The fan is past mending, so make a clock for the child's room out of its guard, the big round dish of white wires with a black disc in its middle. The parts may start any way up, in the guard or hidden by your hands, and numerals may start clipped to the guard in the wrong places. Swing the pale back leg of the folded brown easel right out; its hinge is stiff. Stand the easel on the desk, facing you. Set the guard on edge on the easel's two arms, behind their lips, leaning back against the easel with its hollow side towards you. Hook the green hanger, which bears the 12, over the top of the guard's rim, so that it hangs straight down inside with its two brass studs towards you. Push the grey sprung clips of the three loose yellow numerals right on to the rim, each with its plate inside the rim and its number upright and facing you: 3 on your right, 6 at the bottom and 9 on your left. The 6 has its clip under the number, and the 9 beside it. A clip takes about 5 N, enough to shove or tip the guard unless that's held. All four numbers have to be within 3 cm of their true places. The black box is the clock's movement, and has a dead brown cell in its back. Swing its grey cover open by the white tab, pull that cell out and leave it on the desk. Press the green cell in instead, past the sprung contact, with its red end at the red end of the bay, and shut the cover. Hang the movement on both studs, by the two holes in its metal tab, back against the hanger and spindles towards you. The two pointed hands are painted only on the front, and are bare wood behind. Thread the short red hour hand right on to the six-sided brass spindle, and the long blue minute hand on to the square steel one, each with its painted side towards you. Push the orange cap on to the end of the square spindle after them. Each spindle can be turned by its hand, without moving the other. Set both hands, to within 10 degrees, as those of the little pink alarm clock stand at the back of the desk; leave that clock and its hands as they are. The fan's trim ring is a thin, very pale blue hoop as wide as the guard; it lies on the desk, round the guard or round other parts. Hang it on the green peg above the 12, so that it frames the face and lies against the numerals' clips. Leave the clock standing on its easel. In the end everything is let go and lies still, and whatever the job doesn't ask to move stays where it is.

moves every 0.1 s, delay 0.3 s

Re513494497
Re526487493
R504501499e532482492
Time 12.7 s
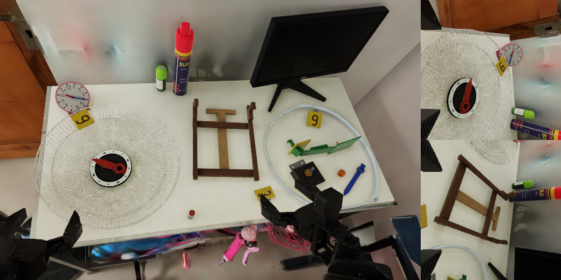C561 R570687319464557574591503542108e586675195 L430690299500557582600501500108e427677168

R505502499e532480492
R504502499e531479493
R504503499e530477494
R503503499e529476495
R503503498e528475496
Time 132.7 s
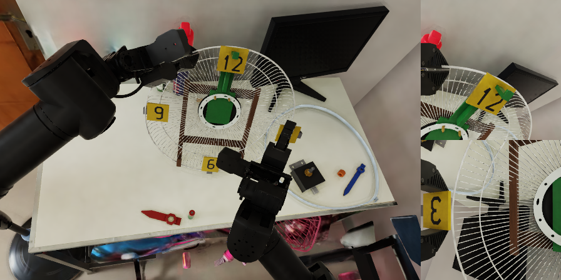C561 R577668353548538579502409542054e588677240 L508635382553547571544557430003e420624274

R494505511 L500504499
R494505511 L500504499
R496503507 L500504499
R497503506 L501504499
R497504507 L501504499
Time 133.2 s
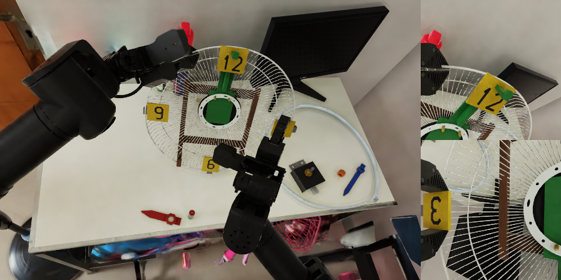C561 R575671359547536580500409541054e586677242 L507635382553547571544557430003e420624274

R497505507 L501504499
R498503504 L501504498
R499503504 L501504498
R499504505 L500504499
R499504506 L500504499
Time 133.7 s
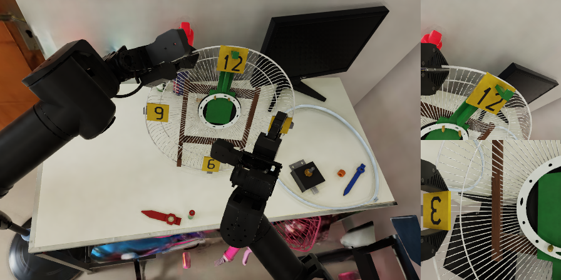C561 R574672362547536580500409541054e584677244 L507636382553547571544557430003e420624274

R499505505 L501504498
R499505503 L501504498
R499505501 L502504498
R499505500 L502504497
R499505500 L502504497
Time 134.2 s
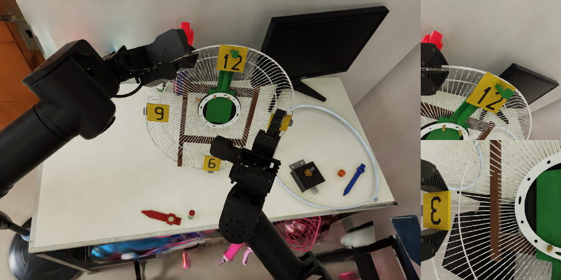C561 R574672364547536581500409541054e583677246 L507636382552547571544557431003e420624274

R499505500 L502504498
R499505500 L502504498
R499505500 L502504497
R499505500 L502504497
R499505500 L502504498
R499505500 L502504498
R499505500 L502504497
R499505500 L502504497
R499505500 L502504498
R499505500499500501521 L502504498
R499505500499500501521 L502504497
R499504500499499501518 L502504497
R499501500499499500508 L502504498
L502504498
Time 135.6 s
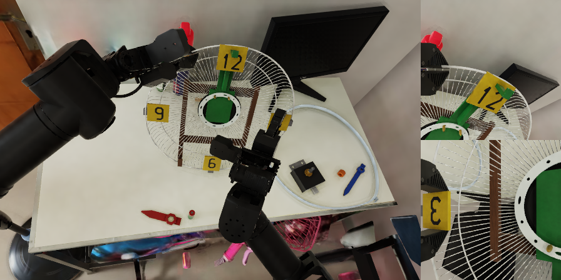C561 R574673364547536580500409541066e582677246 L507636382552547571544557431003e420624274

L502504497
L502504497
L502504498
R498494486 L502504498
R495488473 L502504497
R494490473 L502504497
R503502474499499505534 L502504498
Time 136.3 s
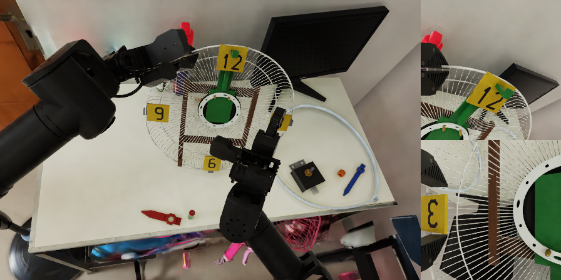C561 R574672362547537580500409542073e584677244 L507636382552547571544557431003e420624274

R513513472498498509534 L502504498
R515514476498499508527 L502504497
R518517481498499508511 L502504497
R521523484497498511500 L502504498
R525525483497498511500 L502504498
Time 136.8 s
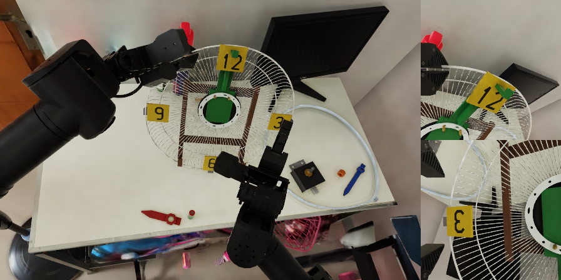C561 R576673349542542580507410543105e591676235 L507636382552547571544557431003e420624274

R516515488498499506500 L502504497
R517516489497500507500 L502504497
R522521489497501511500 L502504498
R527521486497502511500 L502504498
R527522487495503512500 L502504498
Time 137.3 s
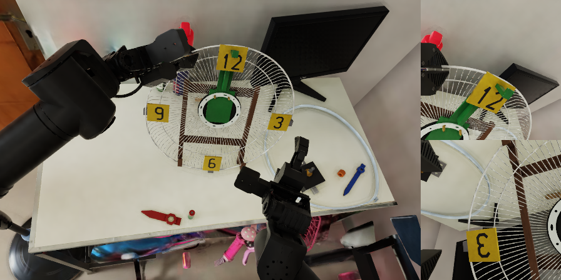C561 R584683343531552580521415548108e602672224 L507636382552547571544557431003e420624274

R529522490494504514500 L502504497
R523514494496503510500 L502504497
R525514494495505510500 L502504498
R527520494493506514500 L502504498
R529519496491508515500 L502504497
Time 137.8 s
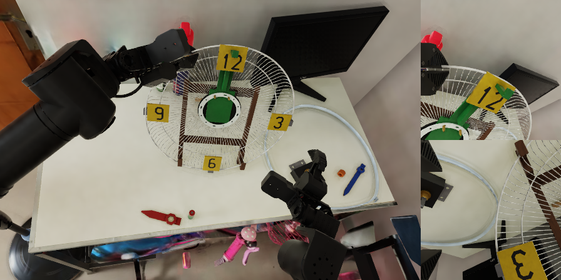C561 R596693338521564574540425553108e606669215 L507636382552547571544557431003e420624274

R527516498490509514500e504498514 L502504497
R522511503491509513500e507497524 L502504498
R520510504490509512500 L502504498
R516509505489510511500 L502504497
R514508505489510511500 L502504497
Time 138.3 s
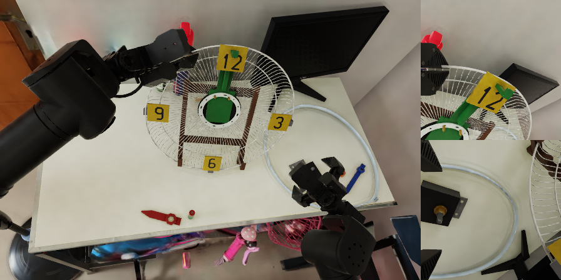C561 R607702336510579560564448557108e607668218 L507636382552547571544557431003e420624274

R510508506489509512500 L502504498
R510509505489509511500 L502504498
R506504504494505506500 L502504497
R504504503494504505500 L502504497
R503508501492505507500 L502504498
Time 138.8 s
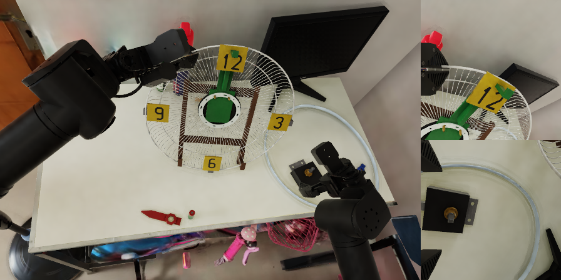C561 R613707338500591542581475553108e610665232 L507636382552547571544557431003e420624274

R505506503492506507500 L502504498
R503503502495503504500 L502504497
R503503502496503504500 L502504497
R502506501494504506500e497496515 L502504498
R504506502492505506500e497494519 L502504498
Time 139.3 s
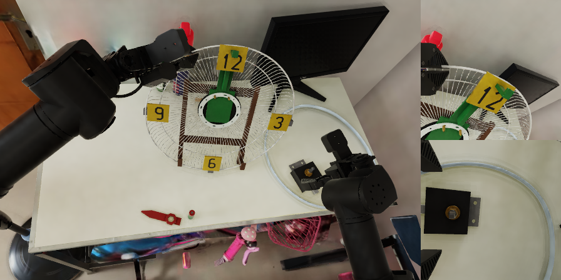C561 R615710339494595532586489549108e611661242 L507636382552547571544557431003e420624274

R503505502494504505500 L502504497
R502502502497503502500 L502504497
L502504497
L502504498
L502504498
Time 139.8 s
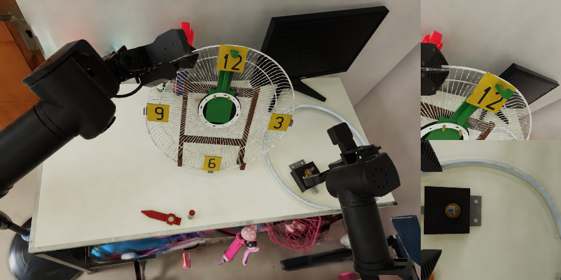C561 R615712340488596523590501544108e611659248 L507636382552547571544557431003e420624274

L501504498
L502504498
L502504498
L502504498
L502504498
L501504498
L502504498
L502504498
L501504498
R499511502 L501504498
R498521504 L502504498
R496521503 L502504498
R496516504501500501500 L501504498
R497513505 L501504498
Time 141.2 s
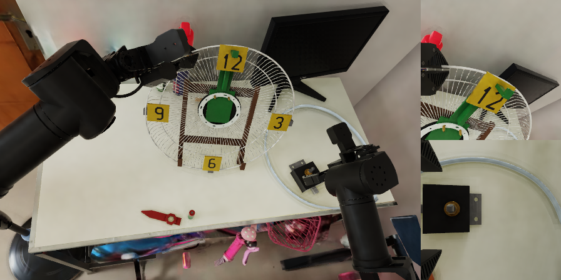C561 R616716340488597523590500544108e609660248 L507636382552547571544557431003e420624274

R497513503 L502504498
R498510502 L502504498
R498505501 L501504498
R498505502 L501504498
R498506503 L501504498
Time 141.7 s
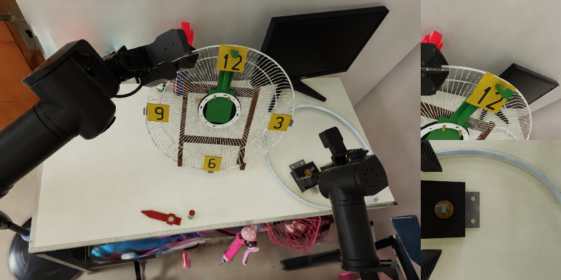C561 R615723342488596524590501544108e606663249 L507636382552547571544557431003e420624274

R498507502 L502504498
R498507502 L502504498
R498507502 L501504498
R498504501500499500460 L501504498
R498501501500499500460 L501504498
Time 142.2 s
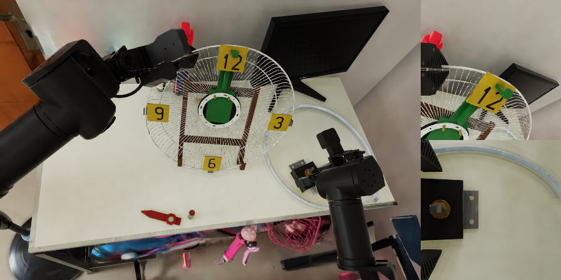C561 R614725342488596524590501544108e604664249 L507636382552547571544557431003e420624274

R499500501500500500460 L502504498
R500500501501500500460 L502504498
R500500500501500500460 L501504498
R499500500500500500460 L501504498
R499500501500500500460 L501504498
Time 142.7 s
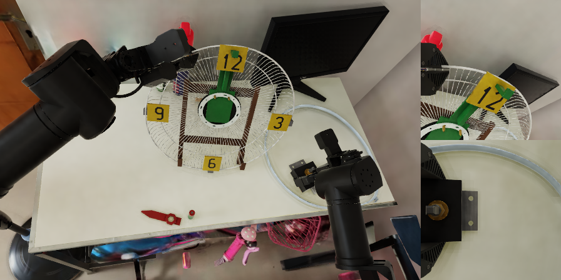C561 R614726343488596523590501544084e603665249 L507636382552547571544557431003e420624274

L502504498
L502504498
L501504498
L501504498
L501504498
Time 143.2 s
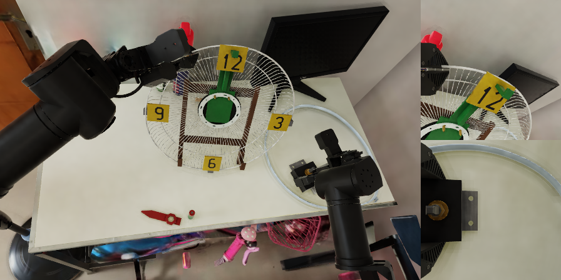C561 R614726343488596524590501544084e604664249 L507636382552547571544557431003e420624273

L502504498
L502504498
L501504498
L501504498
L501504498
L502504498
L502504498
L501504498
R500485500 L501504498498500500531
R499470499 L501504498498500500531
R502465502 L501502499499500499525
R499469500501500505490 L492487491501500499510
R496472496500501511490 L484478480
R498474496500501510490 L483474480
R497477495499501512490 L493478476507504500500
R493477493499502517490e516485497 L498483469511508502500
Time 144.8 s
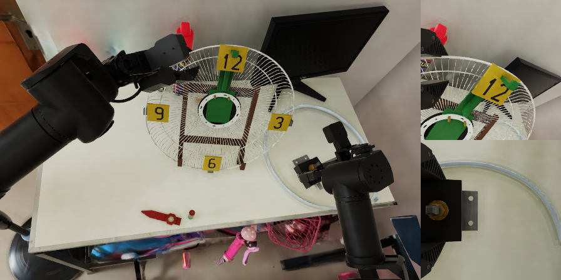C561 R612713342479595523589509544084e609659250 L504637377552550569543554428033e417624272

R499484496500502511490e514486497 L499490478508506502500
R501482494499502510490 L507496482509508502500
R492480491498501516490 L514499479513512503500
R493475492498502518490 L514505475513513504500
R492475491498502518490e514485495 L516505474513513505500
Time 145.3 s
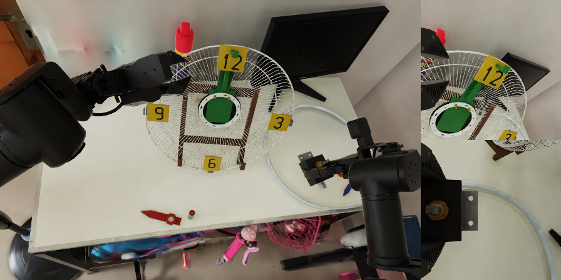C561 R608703339458588522585530542084e615654249 L503632365558543569534565432034e405626266

R490474491499503519490e514485493 L515504474514513505500
R492473490499503518490 L515504474514514504500
R489475489498502518490 L515505475514513504500
R486475490498502519490 L515505475514513504500
R483473489499502519490 L515504474513513504500
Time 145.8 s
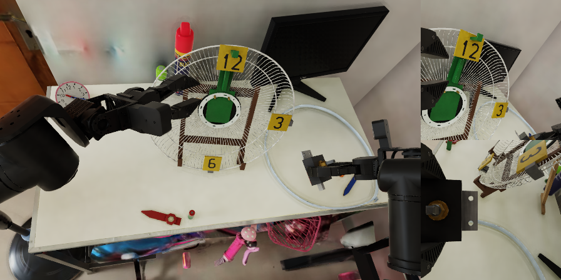C561 R602690335431569523571558539084e619650247 L511636351571533562512582444034e399630260

R480472488499502519490e506499488 L513504476513513504500
R487483492500501511490e508495490 L508499486509508502500e499507497
R490484491500501509490 L506500489508506502500e500507498
R481477488501501514490 L510498484511509502500
R482480490501501513490 L510498485509508502500
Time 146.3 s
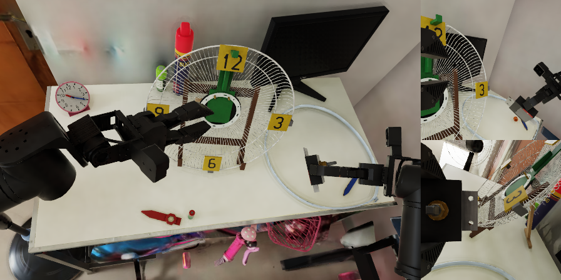C561 R593679330414546524552577536084e620650244 L518641339581527552494592461034e396632257

R482480490501502512490e504501486 L508501487508507502500
R478476489501502514490e510496479 L510500483510509502500
R482476488501502513490 L508500485509508502500
R481477488501503514490 L509500485510509503500
R476477487501503516490 L512500482512511503500
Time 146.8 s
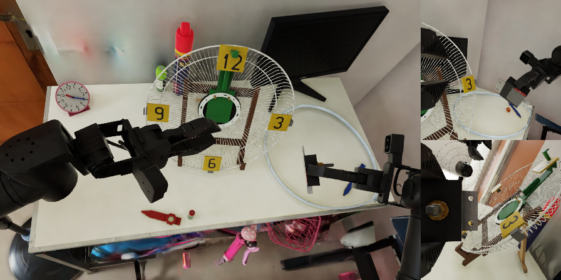C561 R583669326407526527534586537084e619653238 L523644330587524543485596478034e397633257

R483484490500502512490 L509498486509508502500
R481486491500502513490 L509499485510509503500
R475481491501503517490 L513500479513512504500
R472483490501504520490 L515502476514513504500
R473483492501503520490e477523479 L515502476514513504500e508501506
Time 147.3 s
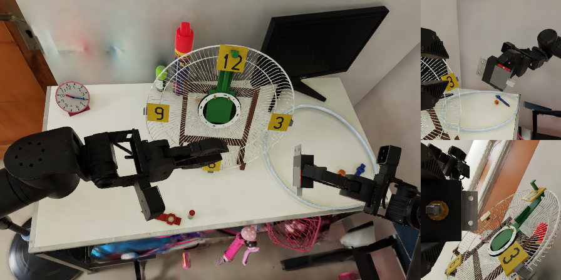C561 R573659321405503532515591538084e617658230 L528647321592523532477597497034e398633258

R484489495501501512490e495506482 L509499486508508502500e506502504
R485496495499501509490 L508497489507507501500
R483493495500501511490 L508499487510508502500
R481494494500501512490 L509499485509508502500
R489496497500501507490e503498484 L505497492505505501500
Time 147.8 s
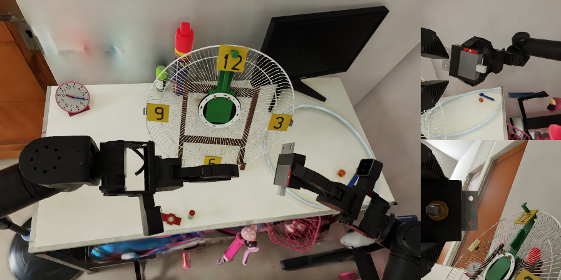C561 R563652319410478537493592539084e609667223 L534650310595525518472594519034e401633261

R492496497501500506490e509493484 L505496493505504500500
R490499495500499505490 L504497494506504501500
R489498495500500506490 L505497491505505501500
R492496496500500506490 L504496493504504500500
R493496497500500505490e500499493 L503496495504503500500
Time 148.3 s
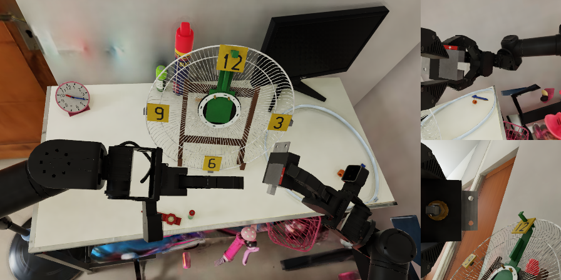C561 R557650318415465538481590540084e606669217 L537652305596526512471590532034e403632263

R493496498500500505490e502498493 L503497496504503501500
R493497496500500504490 L504496494504504501500
R494497496500500504490 L504496495504503500500
R496497497500500503490 L502496499503502500500
R498498498 L501495500
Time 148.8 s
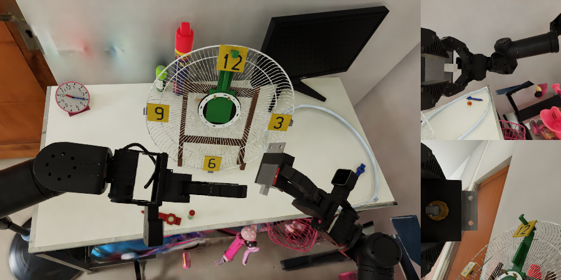C561 R554649318419458540474588540084e604671215 L539653301596528507472588538034e404631264

R499497498 L500494501
R499498499 L500494501
R500498499 L500495501
R500498499 L500495501
R500498499 L500495501
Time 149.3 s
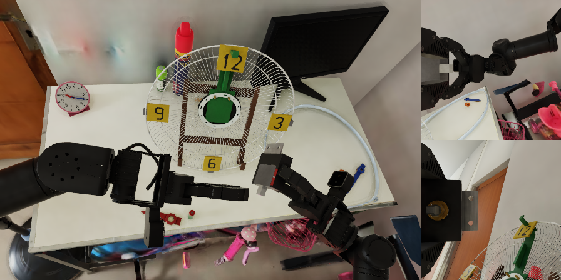C561 R553649317420456540472587540084e603671214 L539653301596528506472587540034e405631264

R500498499 L500495501
R500498499 L500495501
R500498499 L500495501
L500496501
L500498500
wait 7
L510502502
L518503503499500500500
L517504503
L513506503
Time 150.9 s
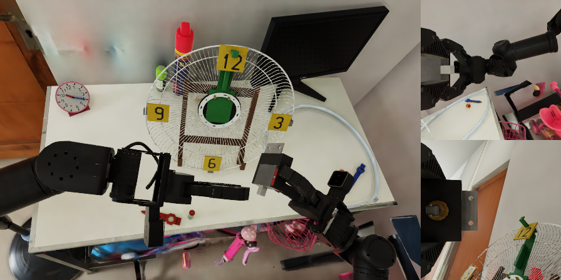C561 R553649317420456540472587540084e603671214 L541652301596527506472587541034e406630265

L512506503499500501500
L511506502
L507504502
L506504502
L506504502
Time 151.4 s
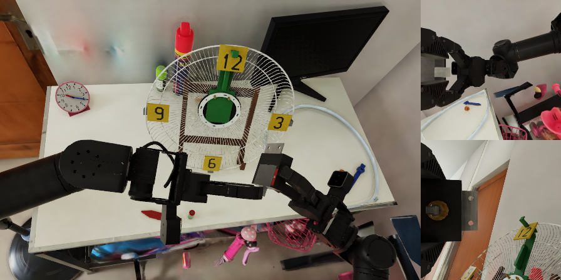C561 R553649317420456540472587540084e603671214 L548653302596528505472587540034e412631268

L507504501
L507505501
L505504501
L501503502499499501477
L500503502499499501477
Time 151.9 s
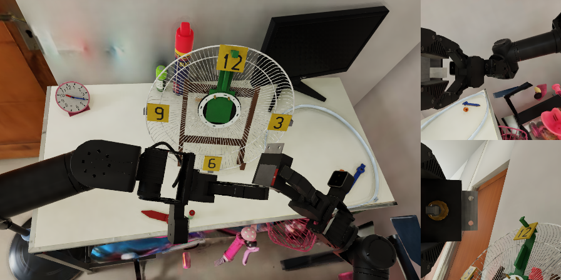C561 R553649317420456540472587540084e603671214 L552654302596528505472587541034e414631269

L500502502500499500482
L501500501500500500493
R499502500 L501500500499500500495
L501500500499500500495
L501500501500500499495
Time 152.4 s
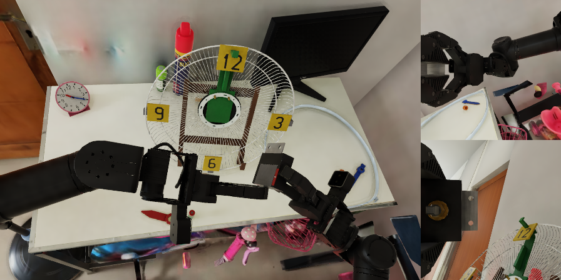C561 R553648317420455540472587540084e603671214 L552655302596529506471587540016e415632270

L501500501500500499505
hold
hold
hold
L490494504
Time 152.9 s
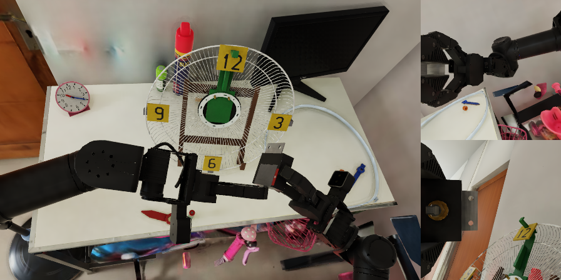C561 R553648317420455540472587540084e603671214 L552655302596529505472587540016e415631270

L479489507
R502500501 L474483516
R503499502 L476480523
R502500501 L482479528
L485479532
L492480534
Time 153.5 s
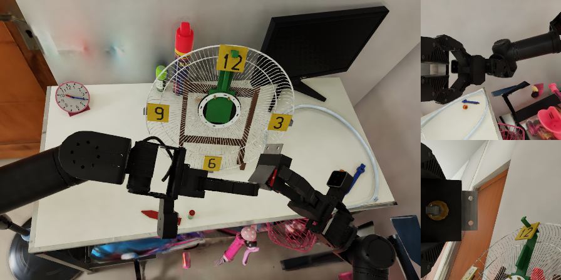C561 R552649317420456540472587540084e603671214 L544652305596529503472588539016e412628269

L497481536
L504485533
R499500499 L508487531
R498500498 L511491525
R497500498 L513493523
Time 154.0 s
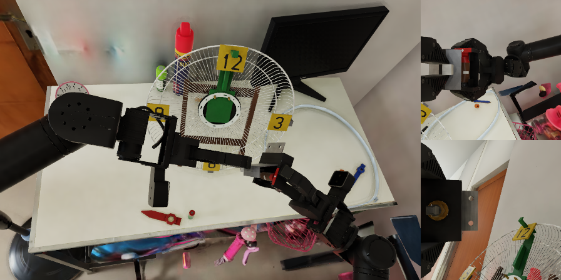C561 R553648317420455540472587541084e603671213 L541644319596528504472588540016e417622272

R498500498 L509496513
R498500499 L504499503
R498500499 L501500498500500500514
L501499498500500500512
L500500498500500500509
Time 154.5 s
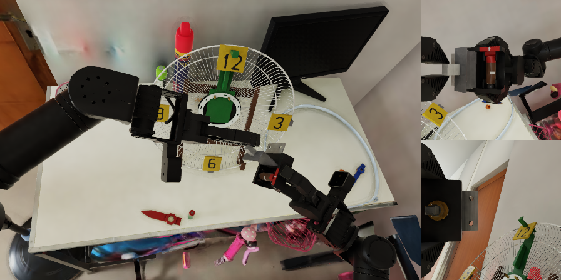C561 R553649317420456540472587540084e603671213 L545642328596528506472587540016e426618276

R500498500
R501497501
R501498501
R501498501
R501498501 L485497499498500501500
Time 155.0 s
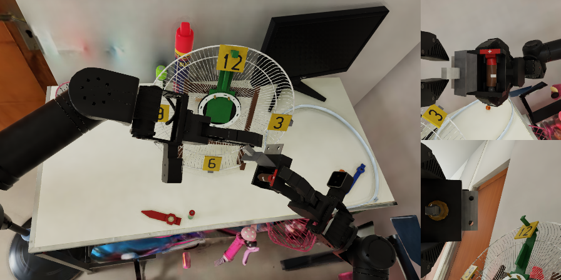C561 R552649317419456540472587540084e603671213 L546641327596528506472587540027e424617275

R501497501 L471492497497500501500
R501497501 L465489499497499501500
R501497501 L480493496490498501500
R501498501 L493499495484496502500
R501498501 L498505495482496503500
R501498500 L498505497482496502500
